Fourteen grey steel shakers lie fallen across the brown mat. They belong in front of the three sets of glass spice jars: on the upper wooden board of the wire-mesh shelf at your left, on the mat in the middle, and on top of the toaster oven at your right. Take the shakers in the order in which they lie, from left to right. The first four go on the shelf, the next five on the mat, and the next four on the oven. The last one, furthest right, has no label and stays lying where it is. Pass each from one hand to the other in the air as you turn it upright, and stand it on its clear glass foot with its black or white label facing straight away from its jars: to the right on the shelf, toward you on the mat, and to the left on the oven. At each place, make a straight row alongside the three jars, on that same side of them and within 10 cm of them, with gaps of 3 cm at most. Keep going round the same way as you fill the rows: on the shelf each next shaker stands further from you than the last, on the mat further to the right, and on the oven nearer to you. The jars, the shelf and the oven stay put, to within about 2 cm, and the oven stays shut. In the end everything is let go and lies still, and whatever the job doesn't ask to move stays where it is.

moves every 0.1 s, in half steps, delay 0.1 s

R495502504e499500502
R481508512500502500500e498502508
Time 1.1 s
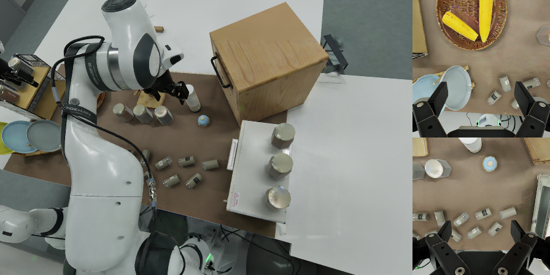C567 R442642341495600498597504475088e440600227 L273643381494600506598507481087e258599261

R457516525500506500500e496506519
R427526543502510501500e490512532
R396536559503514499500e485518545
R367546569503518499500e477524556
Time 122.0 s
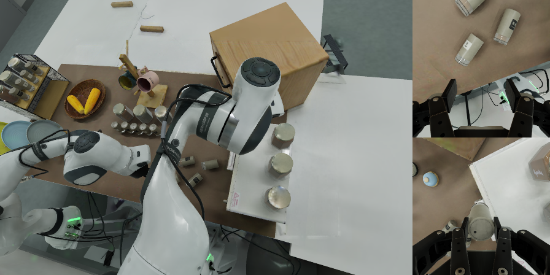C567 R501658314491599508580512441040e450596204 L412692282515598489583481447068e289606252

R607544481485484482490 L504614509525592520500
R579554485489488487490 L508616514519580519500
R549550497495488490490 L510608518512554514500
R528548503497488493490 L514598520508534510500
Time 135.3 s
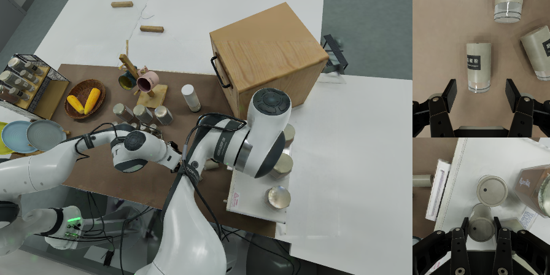C567 R515671298501600500599500512040e453597196 L429718307514599505519503402068e309625264

R495500501 L498498503
R496500500 L497496501
R496500500 L496496500
R497500498 L497498498
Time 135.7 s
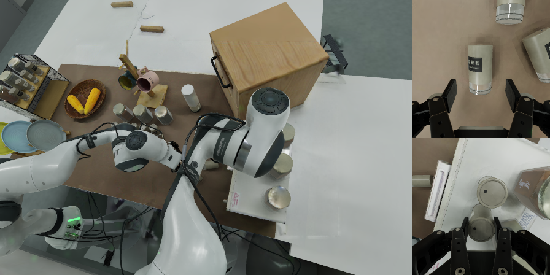C567 R515671298501600500599499513040e453597195 L429718308513599506519503402068e310625264

R497500498 L497498498
R497500498 L497498498
L497498498
L497498498
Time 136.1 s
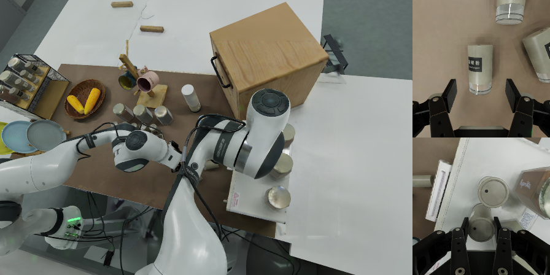C567 R515671298501600501599499514040e453597195 L429718308513599506519503402068e310625264

L497498498
L497498498
L497498498
L497498498
L497498498
L497498498
L497498498
R500506500 L499520502
R500512500 L502542504
R500512500500502500514 L504558505
R500510500500502500512 L512566507
R500484500500500500512 L519566511
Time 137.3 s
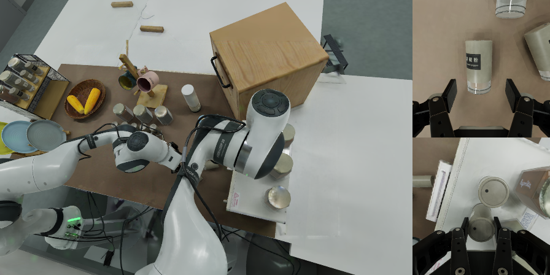C567 R515671298501600501599499513041e453597195 L428721307511599505519503402068e310626265

R500458500500500500509 L522560513
R486426503499504502515 L522548513
R472400504500506504516 L522538513501500494500
R440404510499520513516 L521526512503500495460
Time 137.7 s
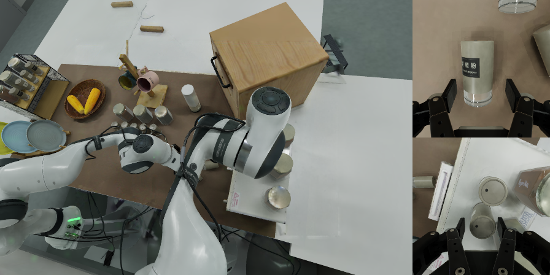C567 R514667298500600501599500512057e453597194 L428729307511599504519502402068e312628266

R414418518500534523500 L521518512503500495460
R392444524499548537500 L519514511503500495460
R384462526497558543500 L519512511501500494460
R383470527493562547500 L515486509501500494460
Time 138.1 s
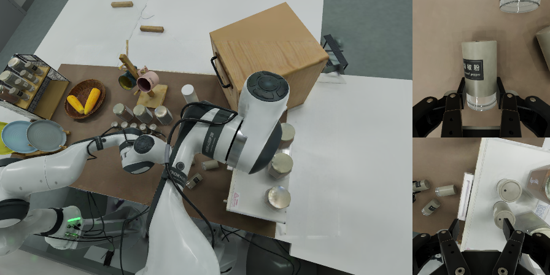C567 R500656301487599504599513491068e453597194 L428730307511599504519502402040e312629266

R385472528489564549500 L512458507501500494460
R384470530486564550500 L502410504501502491460
R384468533482562550500 L493362500499506486490
R386466534478560552500 L483326497498516468490
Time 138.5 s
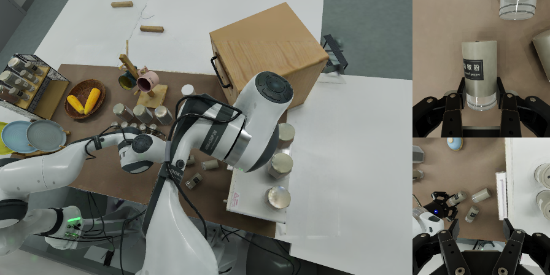C567 R485654304467594507587533463068e453597194 L430725308514599506519503402040e311627265

R386466534473560552500 L472310492493526454490
R388470535471558552500 L466312498494534440490
R386474534468556553500 L460320508498536433490
R384486533465552554500 L466334529502534431490
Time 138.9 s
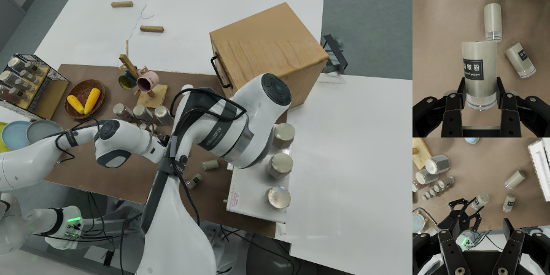C567 R469650308446584510560546435068e452597195 L431697308537593499508496400040e298615264

R384496530462550554500 L476344544508532430490
R387516528467540548500 L486372550510526438490
R391532525472532539500 L493396550510522445490
R402548527483522525500 L499436532507514465490
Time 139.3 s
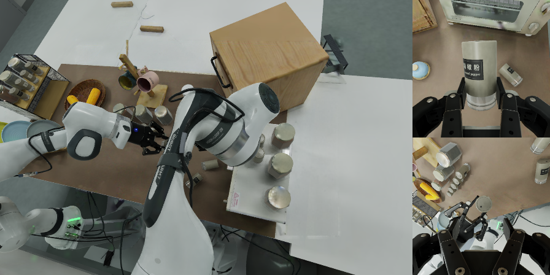C567 R452650312430570510532544416068e452596196 L428674314566575491491497400040e285607262

R407556526492514514500 L501466517506508478490
R421550522498508508500 L503482507505502489490
R430540519500506507500 L505488503502500492490
R455520512503506507500 L502488504503498495490
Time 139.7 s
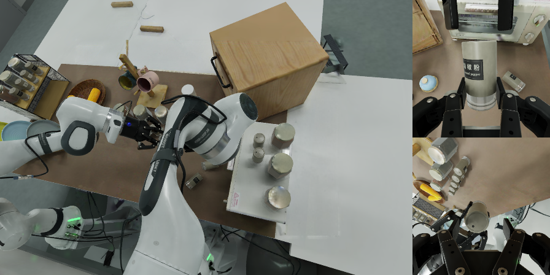C567 R437661315426567509525539411068e451596197 L428669317572568489485500401040e283606263

R475504511505506508500 L501488505501498494490
R490492508505506508500 L500490507
R495486509505506508500 L498492503
R497486510504506505500 L496496502
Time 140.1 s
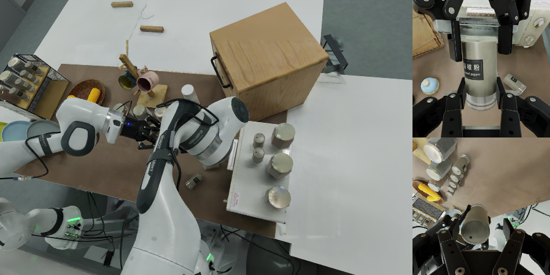C567 R435663315426567509525539411068e450596196 L429668317574567490486501401040e283606263

R497490510504506505500
R498492508502504504500
R500496504
hold
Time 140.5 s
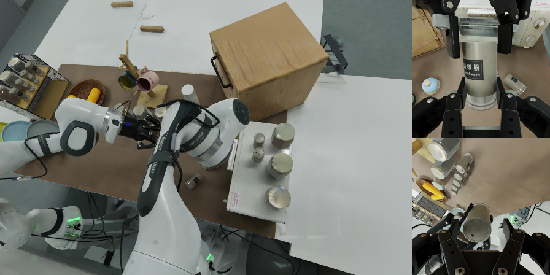C567 R434661316425565511522541412068e451596195 L428667317574566491486501401040e282605262

hold
hold
hold
hold
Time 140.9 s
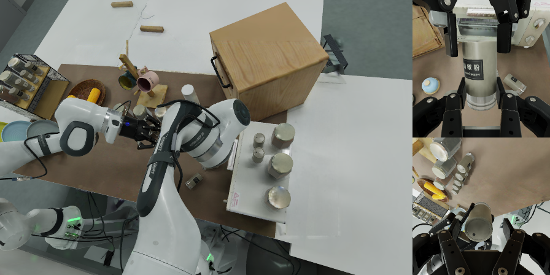C567 R434661316425565512521541412068e450596195 L428668317574567491486501401040e282605262

hold
R499502502500500500460
R499504502500500500460
R499502502500500500460
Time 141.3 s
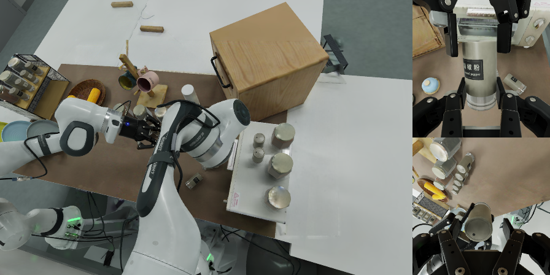C567 R434661316425565512521541412053e450596195 L428668317574567491486501401040e282605262

R502502501500500500460
R501504498498498499460 L502496504
R501504498498498499460 L502496504
R501502498498498499460 L502496504500500500528
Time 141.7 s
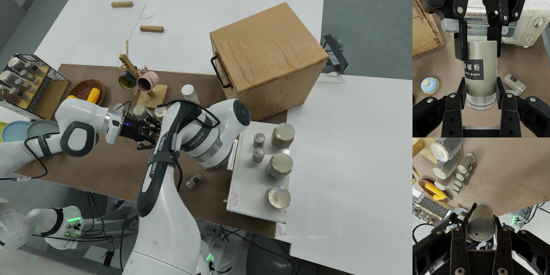C567 R434661316425564513521542412041e450596195 L428668317574567490486501401040e282605262

L502496504500500500528
R522486495 L482478506500500500528
R542468493 L461462507500500500522
R587452468503494488490 L462478466497496505509
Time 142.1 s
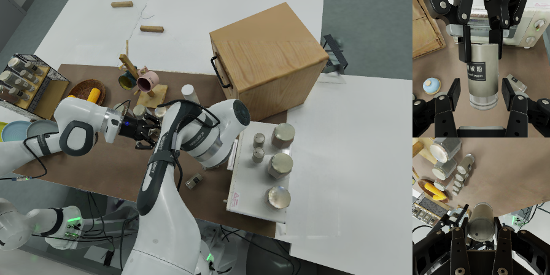C567 R435661316425565512521541411041e450596195 L428666318575566491487502401063e282605262

R624444449507490476490 L468502422493496512500
R649454424513480456490 L488538385483484527500
R655466407517472445490 L505564368479474539500
R654478400518464436490 L519578371476464547500
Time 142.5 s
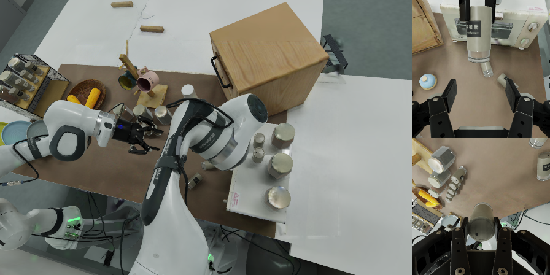C567 R452658310434574510530539413041e451597193 L426664310571569492491497400068e279603257

R651484397515460432490 L529584382476458547500
R652490407511456432490 L533594399478454548500
R656494417509454431490 L538606411478452548500
R661500431504452432490 L544618428481450547500
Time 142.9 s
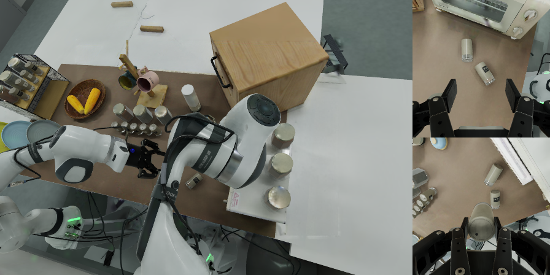C567 R476658296462592505557528423041e452598184 L429674291556583497513487402068e283604254

R668502443502452431490 L548626440483450548500
R663516459501460444490 L549638462485448547500
R657530469501468456490 L548646478488448547500
R613548480501478475490 L545652495493450543500
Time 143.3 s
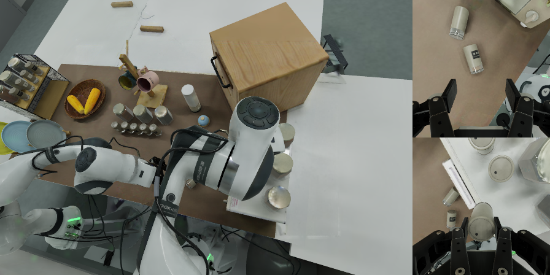C567 R500660286492600499577505436041e451599181 L432690281536593500540484410068e293609256

R576562490501484487490 L544654505498454538500
R540558499502490492490 L540640510500468528500
R523550505503492495490 L538626511502480520500
R515530507505492496490 L526586511503488514500
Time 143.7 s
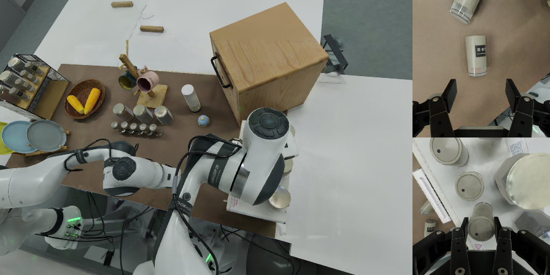C567 R510668284499600498580500440041e451598181 L436709280521598502559489420068e307620258

R513512506505492496490 L515552509504494509500
R514502504505492496490 L509526505505496508500
R514500504505494496490 L503514502506498506500
R514500504505494496490 L500512500506498506500
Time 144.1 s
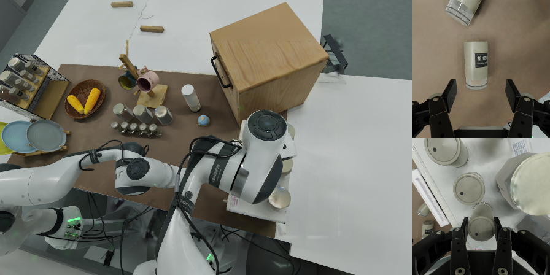C567 R510671284499600498580499441041e451598182 L439716281519598502562489423068e311625260

R514500504505494496490 L497516501505498508500
R511500502504494498490 L498516499505500508500
R504500500 L503514499
L504510500
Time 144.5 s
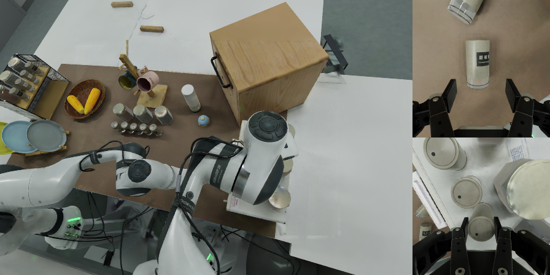C567 R512671284501600499582499442040e452598182 L439717281516599504563493423068e312626259

L503506502
L501502503
R497500501
R496500502 L497496501
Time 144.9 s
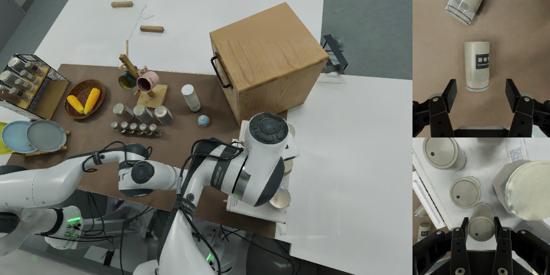C567 R512671284501600500582499443040e452599181 L439718281515599504563494423068e313627259

hold
hold
hold
hold
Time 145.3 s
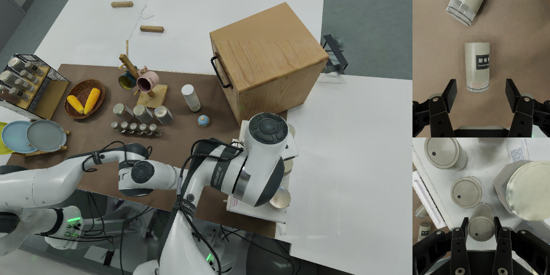C567 R512671284501600500582499443040e452599181 L439718281515599504563494423068e314627259

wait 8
R498504499 L502520501
R498510499 L505540503
R498510499500502500514 L507556504
R498510499500502500511 L515566507
R498484499500502500511 L521564508
R500458500500502500509 L524560510
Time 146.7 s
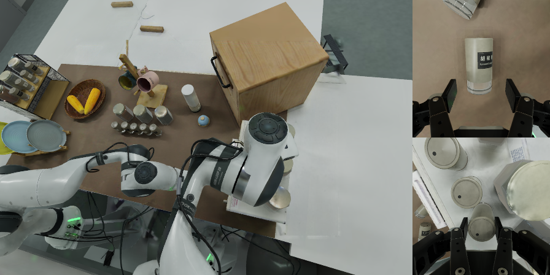C567 R512671284501600500582499443047e452599181 L438723281513599504563495422068e314628259

R489428503501504503516 L524546510501500494500
R476404504500506504516 L524536510501500494500
R447406510501522514516 L523524509501498494460
R423418514502536524506 L522516511501498494460
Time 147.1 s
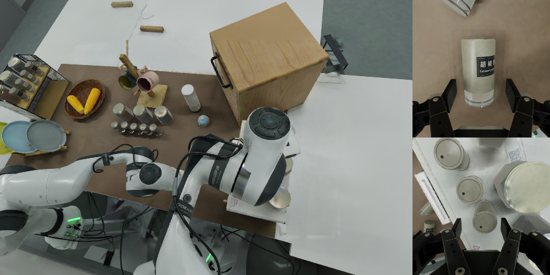C567 R511664285499600500581501441065e452599181 L439729281513599503563494422067e316631260

R407442518499554537500 L520512510501498494460
R400460519496566545500 L520512510501498494460
R399472523491574550500 L516486508501498494460
R402478527484576553500 L512458507501498494460
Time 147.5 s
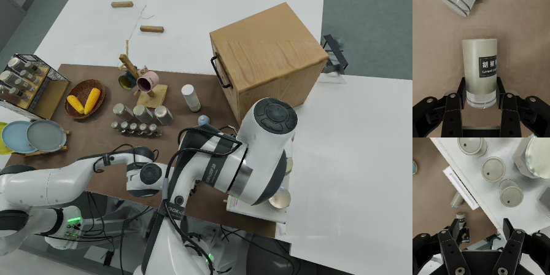C567 R494656288478597505557517420068e452598182 L439729281514599503563494422040e316630260

R409482534477576556500 L501406503501504494460
R416484538472576558500 L488358500500508493490
R423486547466574559500 L474322505499528486490
R426486553462572559500 L462302509498546480490
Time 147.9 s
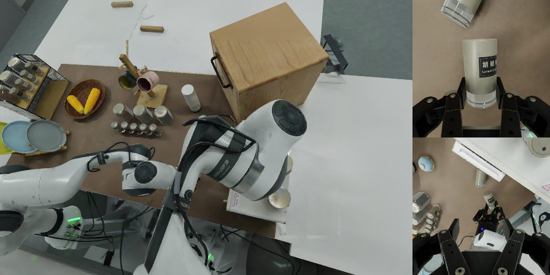C567 R480654293455589508522520405068e452598185 L441719282517598504561493421040e313627260

R429488560457568560500 L450310535499560474490
R430488565452564560500 L440326557500568472490
R432492566447560561500 L437354588504570467490
R432496566444556562500 L443376610507570465490
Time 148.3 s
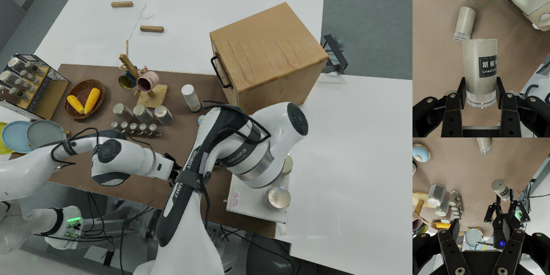C567 R465653302430570511481497402068e451597194 L436687290533594496530486406040e299615262

R430504561442550561500 L449396626509570461490
R427510554443546559500 L460408632514568457490
R423520542451536550500 L472426612514558462490
R419526533461526542500 L483438590511546467490
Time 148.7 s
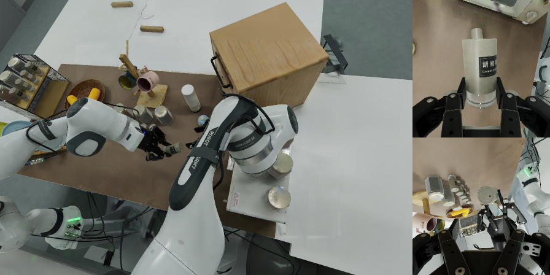C567 R453654312415551513465463414068e450596203 L428672312547588488495489401040e290610267

R414530523474516527500 L497458547507530476490
R409532519486510515500 L508470514502518485490
R417530517493508508500 L514480497499510490490
R425524515498506503500 L515484490497506493490
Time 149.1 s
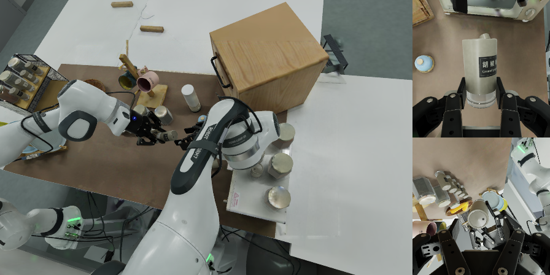C567 R441660315411543512465451420068e449596206 L426669318551585486483494402040e287610269

R451510508501506503500 L513484494497504493490
R475500503501506503500 L512486500497502493490
R493492500501508503500 L510488503
R499490502501508503500 L507492504
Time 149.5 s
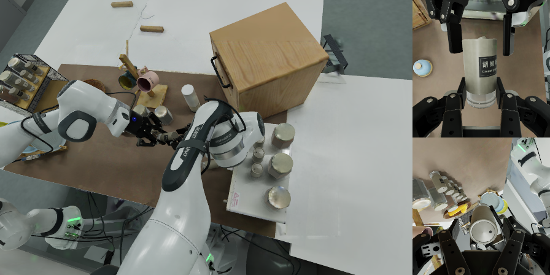C567 R435663316411543511466450420068e448596205 L427667317553584485481494402040e287610269

R501490503502508504500 L505498503
R501492503501506503500 L503500502
R500494500 L504502500
L504502500
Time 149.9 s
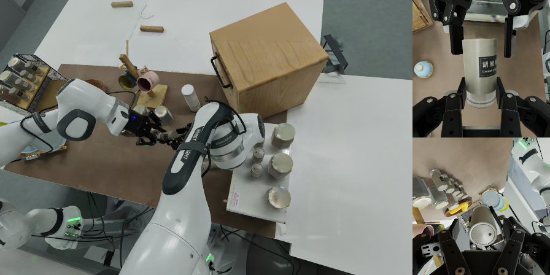C567 R435662316410542513465450421068e448596204 L427667317554583484481494402040e287610270

L502502501
hold
hold
hold
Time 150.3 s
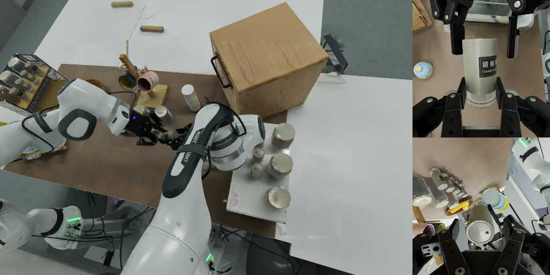C567 R435662316410542514464450421068e448596203 L428667317554583484481493402040e287611270

hold
hold
R501502503500500500460
R501502503500500500460
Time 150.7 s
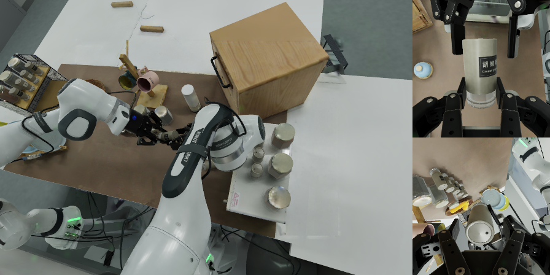C567 R435662316410542514464450421068e448596203 L428667317554583484481493402040e287611270

R501502503500500500460
R502502501500500500460
R498502499500498500460
R498502499500498500460
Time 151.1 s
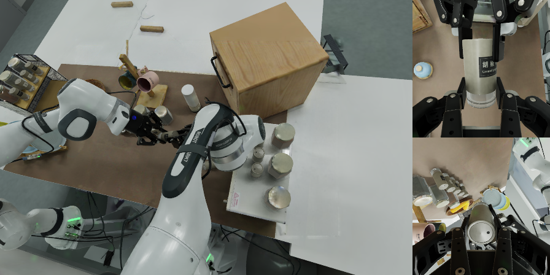C567 R435662316411542514464450421040e448596203 L428667317554583484481493402040e287611270

R498502499500498500460 L500500500502500501528
R500502500 L500500500502500501528
R524490496 L485478505502500501528
R547476491 L471456508502500501522
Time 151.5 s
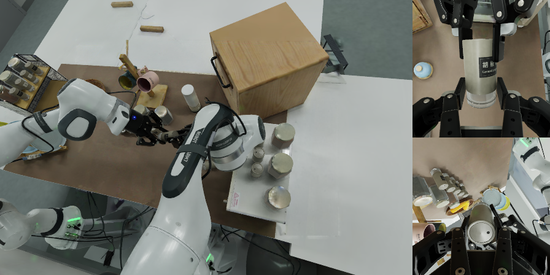C567 R435662316411542514464450422040e448596203 L428666318554583484481494402052e287610270

R581466463494502491490 L440430515501500503509
R612460435488504481490 L412412514
R622464403473512463490 L381414515
R618466379464520448490 L361424514
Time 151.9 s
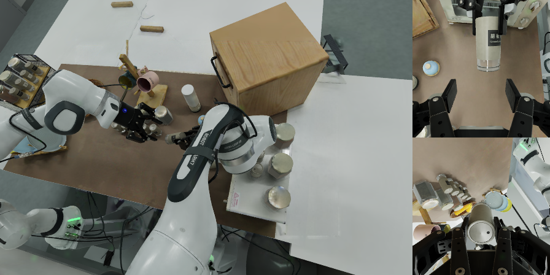C567 R448661310414550514458448426040e449596199 L420655322555582485481494402068e282607267

R609466367458528437490 L346448512
R600470362459534433490 L336472508
R606478372464540429490 L348488504
R610490380467544426490 L365496500
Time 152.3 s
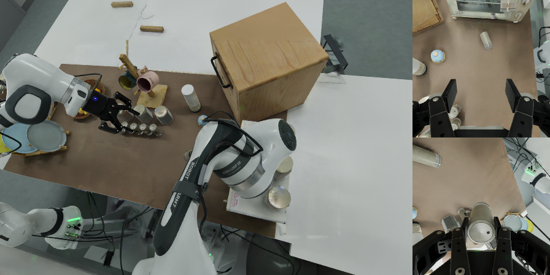C567 R464657291436577509433451445040e446598183 L401645327555582484481494402068e274602260

R622502396472548427490 L405504491
R630510408475550426490 L439510484
R642516427479550427490 L466512482
R651518444482548429490 L478512482
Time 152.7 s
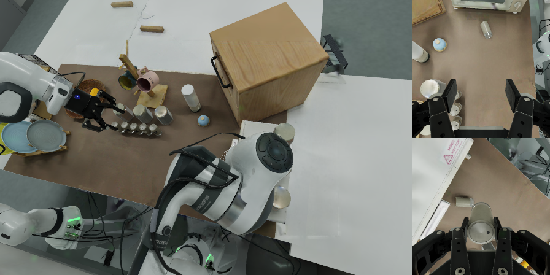C567 R480657278466594507410470467040e441600172 L392644327554583485481495402068e270599254

R650530457488538443490 L482510487
R646542464493528458490 L484508488
R609554475497516475490 L483506490
R578562484499508486490 L486502492
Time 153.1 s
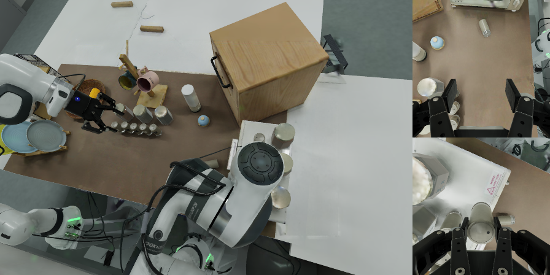C567 R501662271494600504401494486040e436601170 L391646326554583485481494402068e269599253

R545558492501504491490 L491500495
R527550498500500493490 L498500496
R520530498501498494490
R517514499501498494490 L504500500
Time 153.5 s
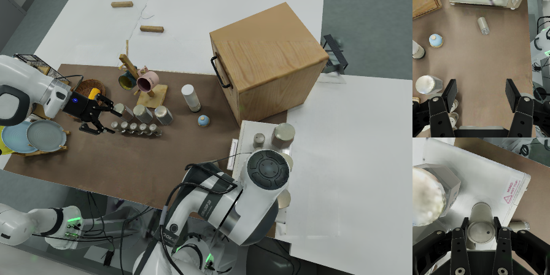C567 R506671270496600503401497490040e435600172 L389646325553583485481494402068e268599251

R518502497501498494490 L504500500
R518498497501500494490 L506500501
R518498497503500495490 L506500501
R518498497503500495490 L506500501
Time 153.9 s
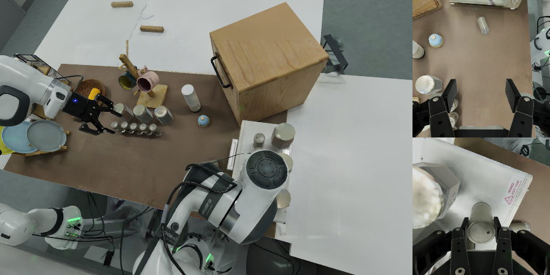C567 R506672270497600503401497489040e436600172 L389646325553583485481494402068e268599251

R514498497 L505500503
R507498497 L505500503
L504500505
L504500505
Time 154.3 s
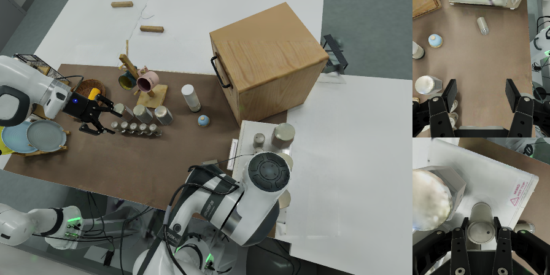C567 R509672270499600504400499490040e436600171 L389646325553583485481494402068e268599251

R496498502 L504500505
R496498502 L503500502
L503500502
L503498502
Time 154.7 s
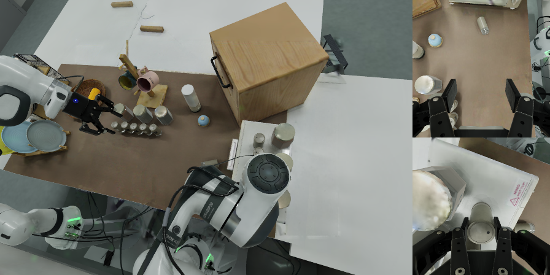C567 R508672269499600505401499490040e436600171 L389646325553583484481494402068e268599251

L503496502
L503498502
hold
hold
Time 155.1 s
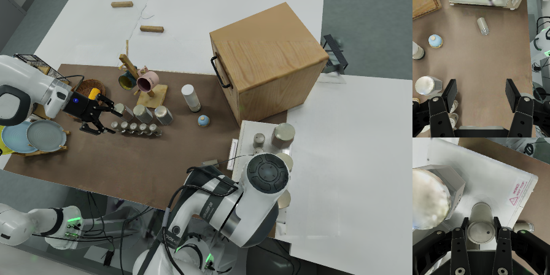C567 R508672270499600505401499489040e436600171 L389646325553583484481494402068e268599252

hold
R501506498
R500510500
R500510500498500499514
R500508500498500499512
R500482500498500499512
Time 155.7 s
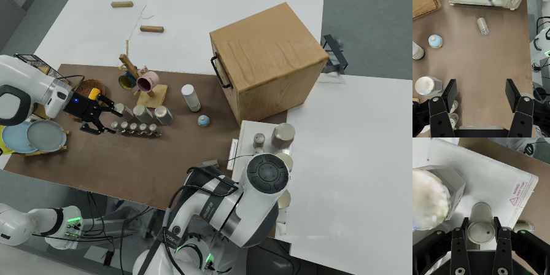C567 R508672270499600505401499489041e436601170 L389646325553583484481494402068e269599252

R500456500500500500509
R474416505500500500535
R445384509497500501536
R398384518496500502536
